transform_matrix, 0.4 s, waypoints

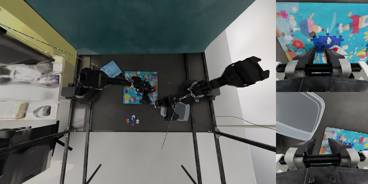R -100 -182 104, 0 -1 -100, -19 98 -1, 34. L 4 -50 18, 0 1 -100, 2 100 1, 26. Camera -156 -10 807, 20 2 -98, 0 -100 -2
right matrix: -0.982 -0.190 0.005 -0.100 -0.190 0.982 -0.010 -0.182 -0.003 -0.010 -1.000 0.104; gripper: 0.034
left matrix: -1.000 0.023 0.004 0.004 0.023 1.000 0.014 -0.050 -0.004 0.014 -1.000 0.018; gripper: 0.026

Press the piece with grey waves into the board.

right matrix: -0.981 -0.192 0.004 -0.099 -0.192 0.981 -0.010 -0.183 -0.002 -0.010 -1.000 0.104; gripper: 0.035
left matrix: -1.000 0.025 0.005 0.005 0.025 1.000 0.001 -0.056 -0.005 0.001 -1.000 0.018; gripper: 0.015
